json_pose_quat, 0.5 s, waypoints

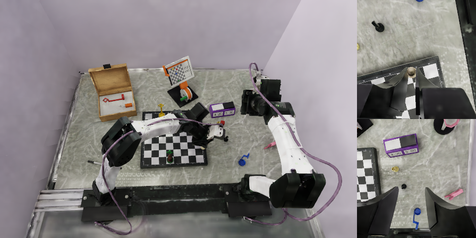R 313 -318 225, 69 -3 -72, -5 -100 -1, 52. L 208 -141 93, -19 -69 -70, -97 25 3, 13. Camera -173 22 953, 52 -4 -86, -4 -100 2
{"right": {"position": [0.313, -0.318, 0.225], "rotation": [0.004, 0.927, -0.026, 0.373], "gripper": 0.052}, "left": {"position": [0.208, -0.141, 0.093], "rotation": [0.312, 0.571, -0.725, 0.227], "gripper": 0.013}}

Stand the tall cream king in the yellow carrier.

{"left": {"position": [0.257, -0.089, 0.096], "rotation": [0.189, 0.721, -0.591, 0.309], "gripper": 0.000}}
